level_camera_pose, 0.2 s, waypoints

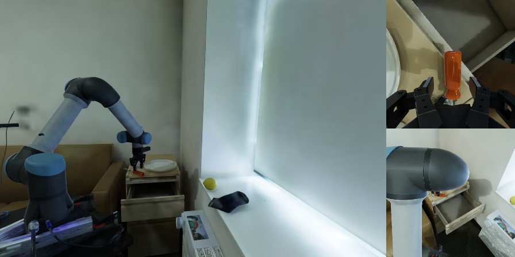R -391 463 1314, 0 100 1, -47 1 -89, 55. Camera 713, 0 13 99, 100 -1 0
R402616578500600501453501411055

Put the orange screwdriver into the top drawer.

R402622578500600500453500412055
